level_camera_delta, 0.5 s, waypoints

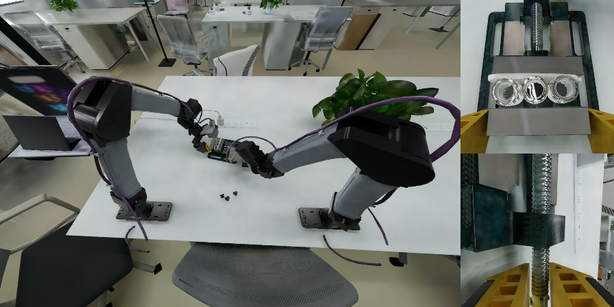R 67 524 367, -15 57 81, 12 -80 59, 13. L -99 516 404, 62 77 -16, -25 0 -97, 80. Camera 554, -1 83 55, 100 2 0

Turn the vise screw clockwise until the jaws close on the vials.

R484478510461502525487 L499500499501501500490
